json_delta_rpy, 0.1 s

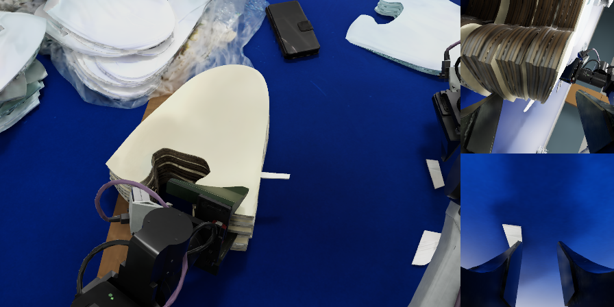R 399 -403 35, -1 1 -100, 5 -100 -1, 41. L 247 12 102, 80 -37 -48, 44 -19 88, 87. Camera 1 0 711, 50 3 -86, 1 -100 -2

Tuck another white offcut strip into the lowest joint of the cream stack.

{"right": {"position": {"x": -0.7, "y": 3.0, "z": 0.1}}}
